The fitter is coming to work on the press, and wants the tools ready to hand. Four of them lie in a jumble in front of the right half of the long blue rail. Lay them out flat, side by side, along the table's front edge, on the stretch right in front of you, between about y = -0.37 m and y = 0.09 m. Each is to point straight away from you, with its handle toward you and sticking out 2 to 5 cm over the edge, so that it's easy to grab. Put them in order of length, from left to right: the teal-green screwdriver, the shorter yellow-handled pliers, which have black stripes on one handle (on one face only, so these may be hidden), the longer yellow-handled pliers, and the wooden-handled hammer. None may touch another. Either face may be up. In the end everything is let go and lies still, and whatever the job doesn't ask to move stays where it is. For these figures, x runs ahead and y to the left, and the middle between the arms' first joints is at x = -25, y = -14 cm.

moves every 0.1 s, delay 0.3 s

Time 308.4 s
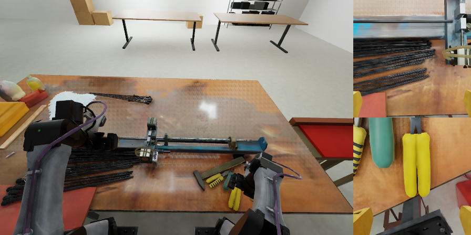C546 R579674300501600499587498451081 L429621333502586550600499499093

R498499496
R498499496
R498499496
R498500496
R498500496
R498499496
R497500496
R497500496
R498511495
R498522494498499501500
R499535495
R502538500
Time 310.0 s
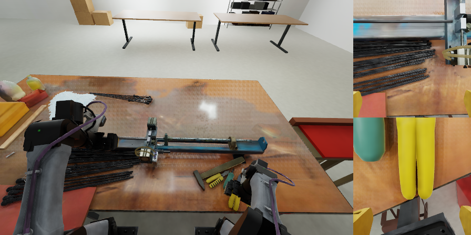C546 R576686295499600494588498452081 L429621333502586550600499499093

R504522506
R503520505
R504516505
R504511505
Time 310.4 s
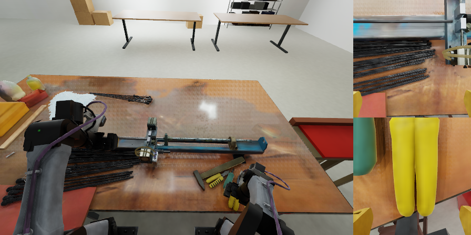C546 R577692295500600496588498452081 L429621333502586550600499499093

R503510504
R502511503
R501513502
R501514501
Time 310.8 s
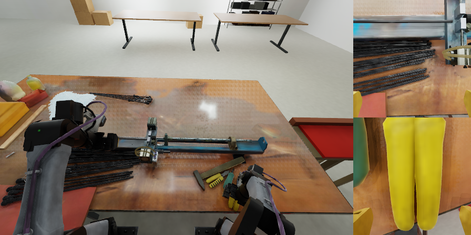C546 R578695296501600497588498453081 L429621333502586550600499499093

R501511502
R501508502
R501505502
R501504502
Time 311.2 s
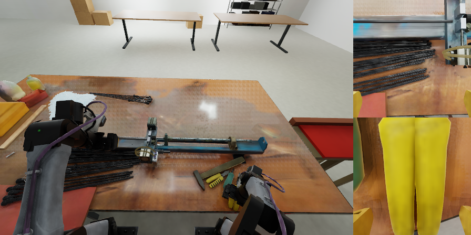C546 R578698296501600497588498453081 L429621333502586550600499499093

R500504501
R500504501
R500504500
R500504500
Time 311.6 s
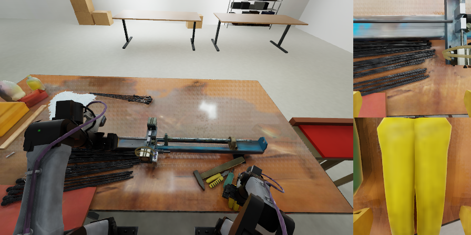C546 R578698296501600497588498453081 L429621333502586550600499499093

R500504501
R500504500
R500504500
R500504500
R500504500
R500504501
R500504500
R500502501
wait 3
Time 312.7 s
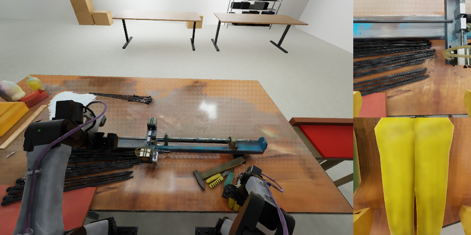C546 R578698296501600497588498453081 L429621333502586550600499499093

hold
R500501500500500500460
R500501500500500500460
R500501500500500500460
R499501500500500500460
R499501500500500500460
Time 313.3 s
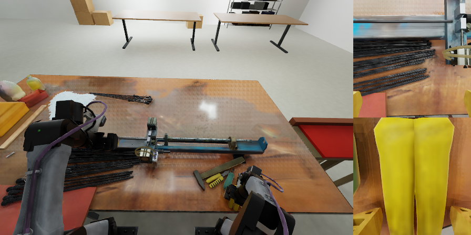C546 R578699297501600497588498453048 L429621333502586550600499499093

R500501500500500500460
R500487500
R499473500
R489454500500498500490
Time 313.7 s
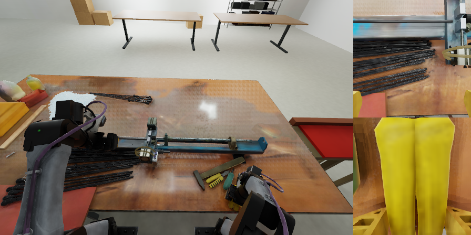C546 R578698296501600496588498453048 L429621333502586550600499499093

R479437502501496499490
R466447501502494499490
R455465495500494501490
R450482488497495503490
R462489488496499503490
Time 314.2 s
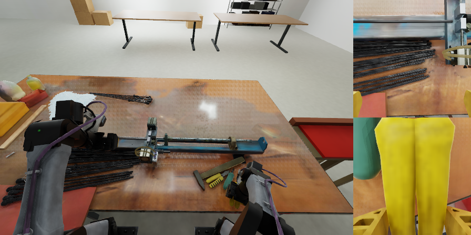C546 R573685299504600500592497461048 L429621333502586550600499499093

R464493489498500502490
R461496490499500501490
R454496491499498501490
R465496492
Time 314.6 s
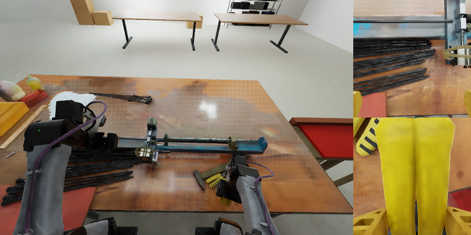C546 R560682297503600497596497471048 L429621333502586550600499499093

R467496491500503501490
R465496490500503501490
R457496489500499501490
R467496490500501501490
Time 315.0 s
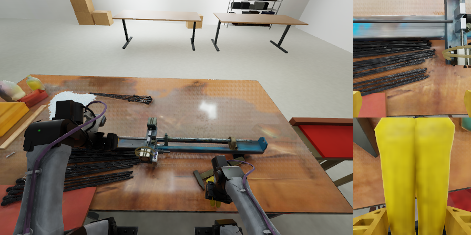C546 R548682296503600497598496479048 L429621333502586550600499499093

R468496491500503501490
R465496492500502501490
R457495492500499502490
R464494497501501503490
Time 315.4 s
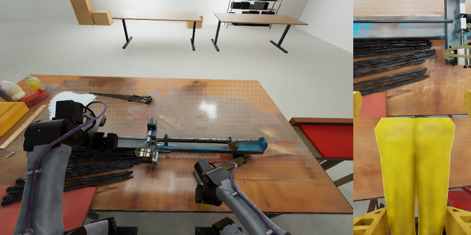C546 R536683292505600496599495488048 L429621333502586550600499499093

R461492501503502504490
R456492501503501505490
R448493498503498505490
R457492500503500505490
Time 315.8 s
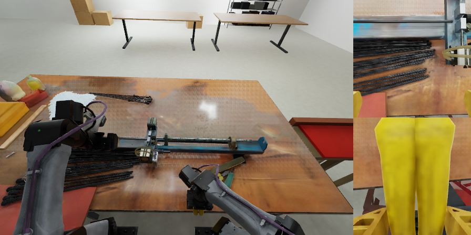C546 R527684289508600495600492495048 L429621333502586550600499499093

R467503501503503505490
R475512502502504505490
R479519501501503504490
R483521498500502504490
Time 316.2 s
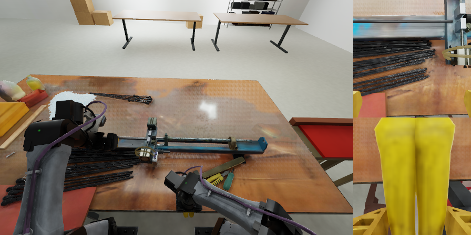C546 R517685287508600497600493502048 L429621333502586550600499499093

R486517498500502504490
R487512499501502504490
R489510500501502504490
R492509499500503503490
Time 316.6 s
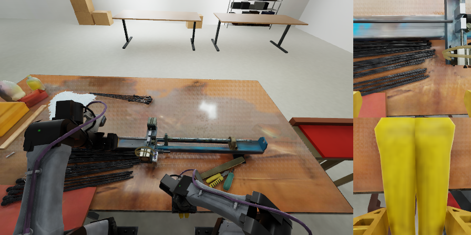C546 R513692288507600497600493501048 L429621333502586550600499499093

R494508499500503503490
R494508498499503502490
R494508498499502502490
R495507498499502502490
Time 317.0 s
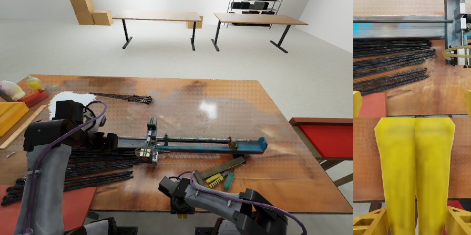C546 R512696288506600498600494501048 L429621333502586550600499499093

R495504498499502502490
R495501498499502502490
R495500498499502502490
R496499497499502502490
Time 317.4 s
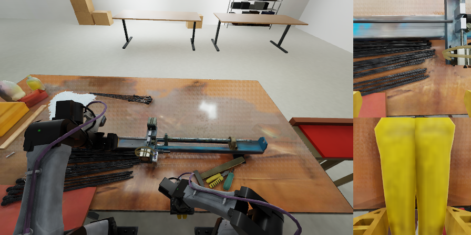C546 R512698288506600498600494501048 L429621333502586550600499499093

R496499497
R497499497
R497499497
R497499496
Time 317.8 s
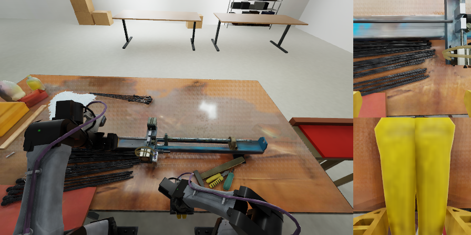C546 R512698288505600498600495501048 L429621333502586550600499499093

R497499496
R497499496
R497498497
R497498497
R497498497
R497498497
R497498497
R497498497
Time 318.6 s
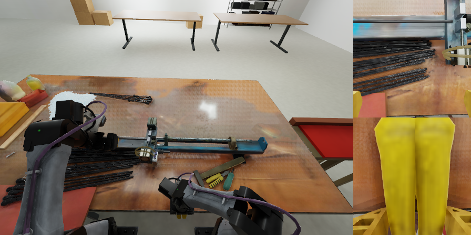C546 R512698288505600498600495500048 L429621333502586550600499499093

R498498498
R498498499
R499498499
hold
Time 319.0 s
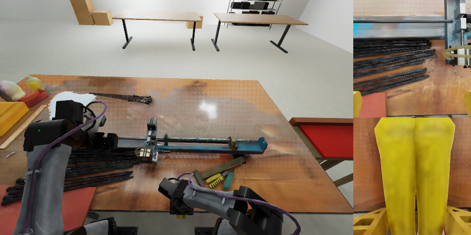C546 R511698288505600498600495499048 L429621333502586550600499499093

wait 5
R499499500500500501518
R500499500500500501518
R500499500500500500517
hold
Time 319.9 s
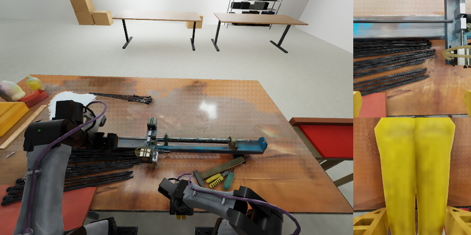C546 R511698287504600497600496499048 L429621333502586550600499499093

hold
hold
R500485501
R500471501
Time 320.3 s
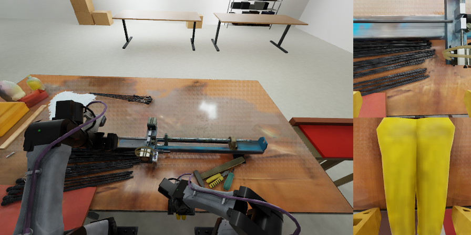C546 R511698287504600497600496499065 L429621333502586550600499499093

R499449501
R501434500
R516431500499503499500
R532435500497505497500
R548455502495508497500
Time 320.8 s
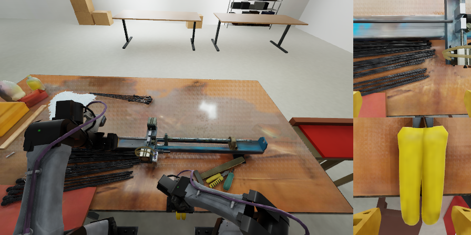C546 R507682290499600501600501499065 L429621333502586550600499499093

R553471504495509497500
R552483504495507498500
R536489501495502499500
R533493504497501501500
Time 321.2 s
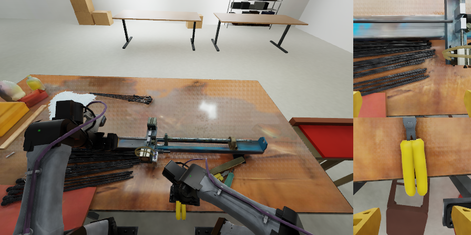C546 R517668293498600502599503487065 L429621333502586550600499499093

R534495507498502503500
R540495512499505504500
R530496508499501503500
R529498507499499503500
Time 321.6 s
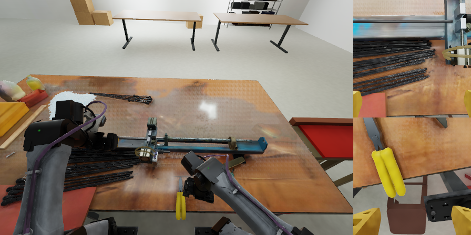C546 R531665297497600499596503474065 L429621333502586550600499499093

R531499508499500504500
R539498512500504505500
R529498510500500504500
R527498511500499504500
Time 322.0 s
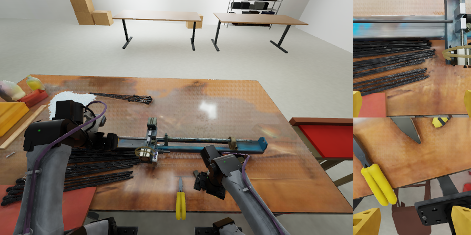C546 R541665300494600499594505465065 L429621333502586550600499499093

R529498514501500505500
R537497517501504506500
R528498514501501504500
R528498516502500504500
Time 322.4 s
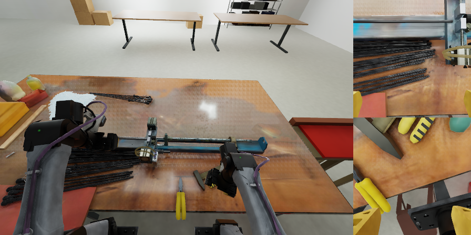C546 R554664303490600500589509455065 L429621333502586550600499499093

R531499517503502505500
R538498520504505505500
R531499518504503504500
R521507516505500503500
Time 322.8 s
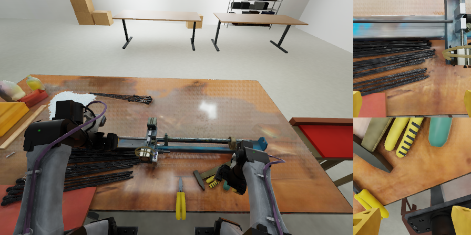C546 R562664306487599501585511449065 L429621333502586550600499499093

R514513514505498502500
R513518513504499502500
R511520510503499502500
R509520508502499503500
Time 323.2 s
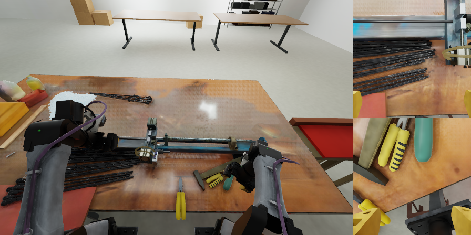C546 R570664309485599503581514444065 L429621333502586550600499499093

R508518507502499502500
R507516507
R507516506
R507516506501499502500
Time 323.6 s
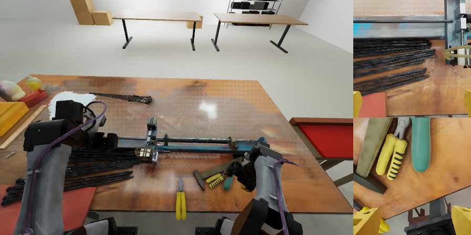C546 R573668311485599505580515443065 L429621333502586550600499499093

R507516505
R505514504
R503511503501499502500
R502509503501498502500
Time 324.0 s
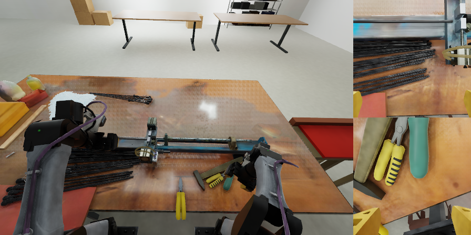C546 R574671312485599505580515442065 L429621333502586550600499499093

R502508502501498503500
R502508502501498503500
R502508502500499503500
R501508502
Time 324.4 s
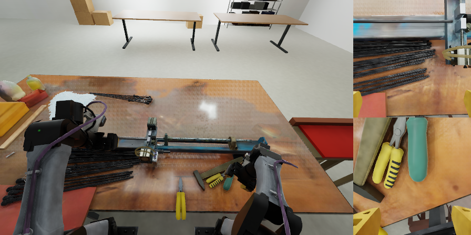C546 R574671312485599506580516442065 L429621333502586550600499499093

R501508502
R501508502
R501507502
R501507502
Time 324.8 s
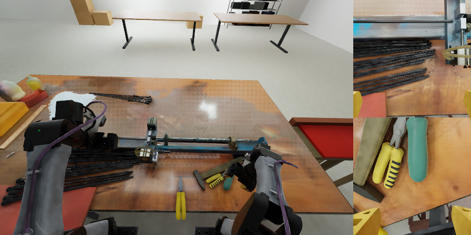C546 R575672312484599506580516442065 L429621333502586550600499499093

R501507502
R501507502
R501507502
R501507502
R501505501
R501503500
hold
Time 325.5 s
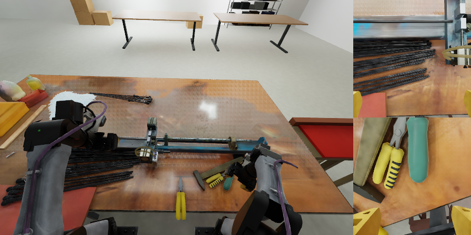C546 R575673312483598505580517442065 L429621333502586550600499499093

hold
hold
hold
R499512500500499500491
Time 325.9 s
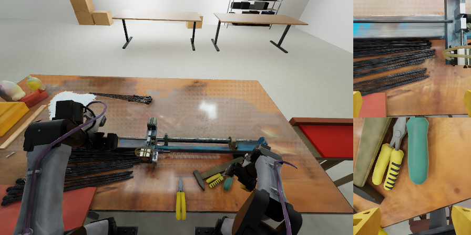C546 R575673313483598506580517442065 L429621333502586550600499499093

R498523500500499500491
R497535501500499500495
R498537505
R500534508
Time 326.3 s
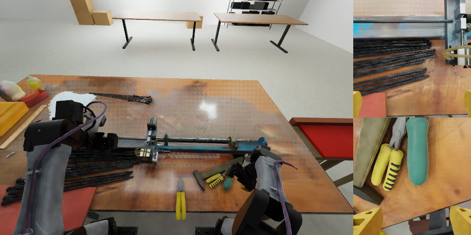C546 R574678311481598504580518442057 L429621333502586550600499499093

R502521510503499498500
R501516511504499498500
R500515511503499498500
R497516508
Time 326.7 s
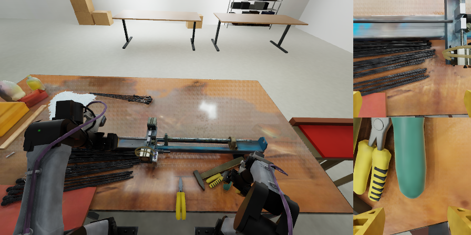C546 R574688310480598503580518442057 L429621333502586550600499499093

R496515506
R497511506
R498507506
R498506505
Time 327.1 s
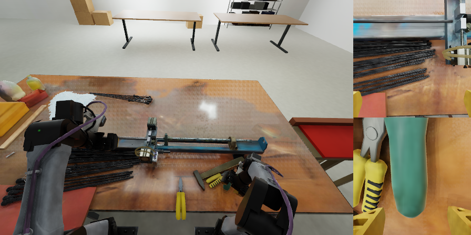C546 R573693312481598504581518444057 L429621333502586550600499499093

R498507504
R496508503
R496509503
R496506504
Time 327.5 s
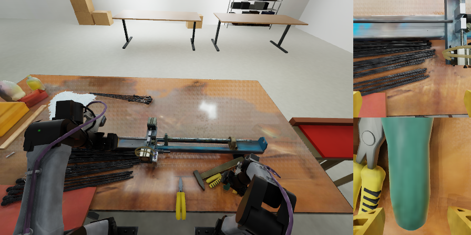C546 R573695312482598505581518445057 L429621333502586550600499499093

R497504504
R498501503
R498501502
R497500501
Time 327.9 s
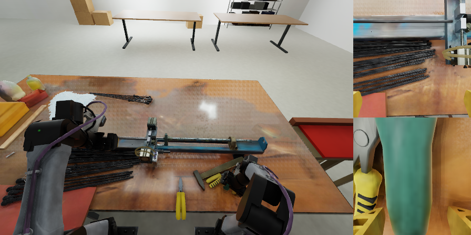C546 R573697313482598505582518445057 L429621333502586550600499499093

R497500501
R497500501
R497500501
R497500501
R497500501
R497500501
R497500501
hold
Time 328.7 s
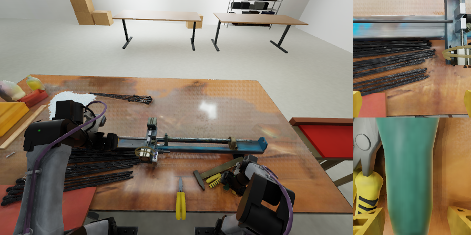C546 R573697313482598505581518445057 L429621333502586550600499499093

hold
hold
hold
R500502500500500500460
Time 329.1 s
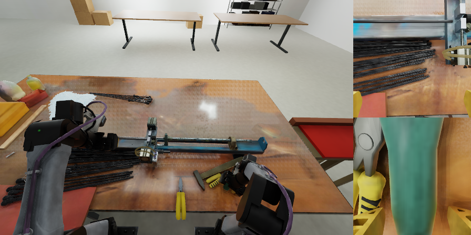C546 R572697313482598505581518444057 L429621333502586550600499499093

R499504500500500500460
R499504500500500500463
R500504500500500500468
R500504500500500500468
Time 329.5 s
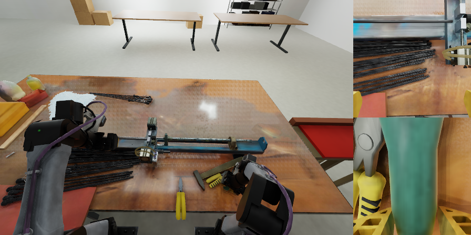C546 R572697313482598505581518443034 L429621333502586550600499499093

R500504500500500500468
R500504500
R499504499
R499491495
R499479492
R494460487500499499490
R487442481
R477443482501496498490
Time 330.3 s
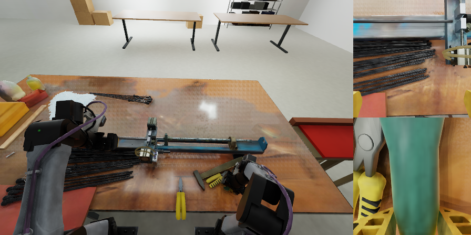C546 R572697313482598505580518443034 L429621333502586550600499499093

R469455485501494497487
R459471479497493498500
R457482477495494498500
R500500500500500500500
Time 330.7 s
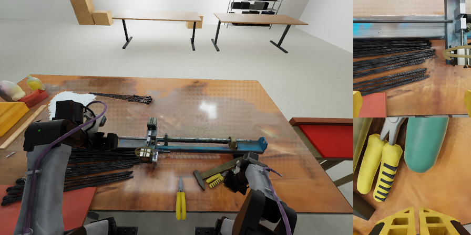C546 R564684310483598507584518449000 L429621333502586550600499499093

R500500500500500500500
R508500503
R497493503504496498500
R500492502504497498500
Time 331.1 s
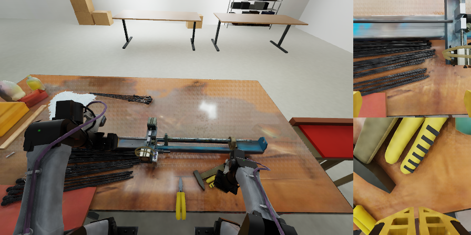C546 R559683308481598503585518450000 L429621333502586550600499499093

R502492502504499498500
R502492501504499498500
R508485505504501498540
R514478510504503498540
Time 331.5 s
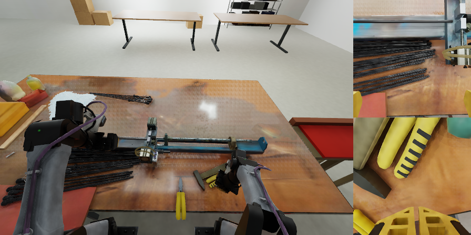C546 R558684308481598503586518452000 L429621333502586550600499499093

R524466517505507497540
R532456522505510497517
R537456522503512498509
R539460520501514498500
R532475514500512499500
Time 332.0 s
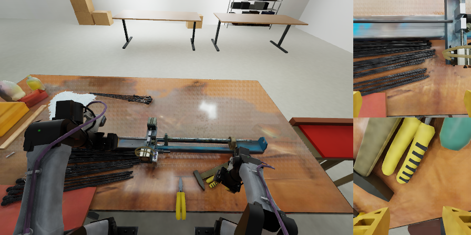C546 R563677314483598509583519447056 L429621333502586550600499499093

R523487508499509499500
R516495503499507500500
R514495503500506499500
R515493505501505498500
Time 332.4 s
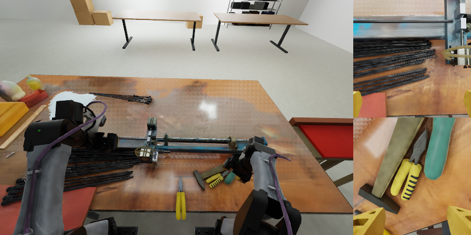C546 R573670321485598513576519438056 L429621333502586550600499499093

R515491508503505497500
R516491509503504497500
R517491510504505496500
R518491510504505496500
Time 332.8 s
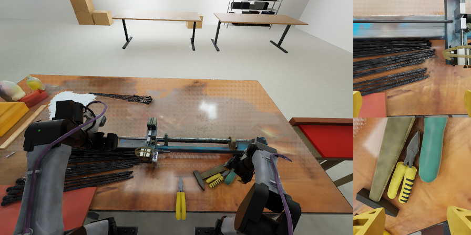C546 R575673321484598510573519435056 L429621333502586550600499499093

R515490509504504496500
R514489508504503496500
R512489507504502496500
R511488506503502496500
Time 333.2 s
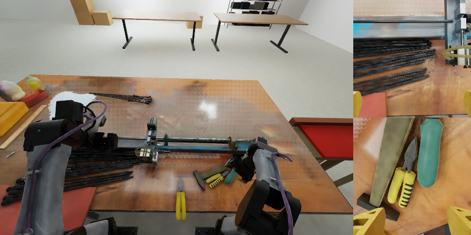C546 R577674323484598511571519432056 L429621333502586550600499499093

R511488505503502497500
R511488505503502497500
R510489504503501497500
R510489504503501497500
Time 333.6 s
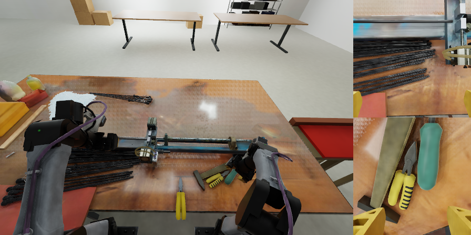C546 R577674323485598511571519432056 L429621333502586550600499499093

R509489504503501497500
R509489504503501497500
R509489504503501497500
R509489504503501497500
R509489504503501497500
R508490503502501497500
R505493501
R502497499
